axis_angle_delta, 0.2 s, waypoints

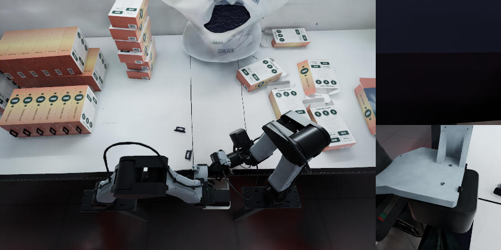R 107 -77 14, -26 88 -39, 95 29 4, 2. L 70 -50 -58, 49 -7 -87, 0 -100 8, 3. Camera -145 -9 851, 49 1 -87, -2 -100 -2

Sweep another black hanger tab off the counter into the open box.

right position: -0.9 -0.2 -0.1; rotation: -0.44 0.79 -0.41 3.7; gripper: 0.3
left position: 0.0 0.3 -0.2; rotation: 0.95 0.03 -0.31 0.5; gripper: 0.1
